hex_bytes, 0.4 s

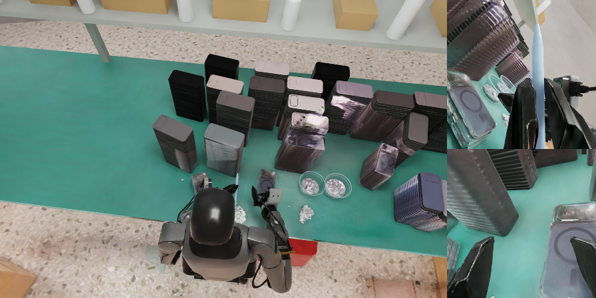R 160 1053 416, -20 34 92, 95 30 9, 67. L 53 992 401, 85 -25 47, 13 -76 -64, 10. Camera 1171, 1 87 50, 100 -1 0

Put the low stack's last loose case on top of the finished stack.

7EC98F99A44E61470200F800800800800800800FFF
